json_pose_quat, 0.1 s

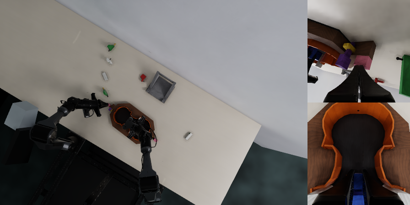R 300 25 41, 6 50 -86, 99 -11 0, 12. L 317 234 65, 36 -59 -72, 57 75 -33, 0. Camera 399 -84 1314, 7 5 -100, 50 -86 -1
{"right": {"position": [0.300, 0.025, 0.041], "rotation": [0.173, -0.720, -0.643, -0.194], "gripper": 0.012}, "left": {"position": [0.317, 0.234, 0.065], "rotation": [0.273, 0.243, 0.895, -0.256], "gripper": 0.000}}

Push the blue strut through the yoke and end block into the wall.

{"right": {"position": [0.300, 0.020, 0.041], "rotation": [0.174, -0.721, -0.642, -0.194], "gripper": 0.000}, "left": {"position": [0.312, 0.237, 0.046], "rotation": [0.251, 0.239, 0.906, -0.243]}}
